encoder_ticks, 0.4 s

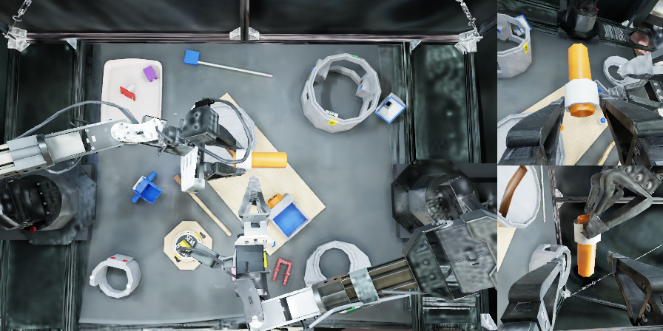R joints 22 27 -11 -67 102 22, 26 -14 243, 95 6 -29, 29 2 96, 50. L joints 22 -8 31 -73 28 67, 79 11 233, -15 -87 -48, -95 0 30, 37. Camera 7 6 846, 10 -2 -99, 0 -100 2
2295,2358,1922,1280,3209,2299,50,2298,1959,2398,1218,2363,2811,37

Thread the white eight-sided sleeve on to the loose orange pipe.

2312,2273,2047,1243,3108,2351,51,2295,1967,2388,1219,2360,2805,0
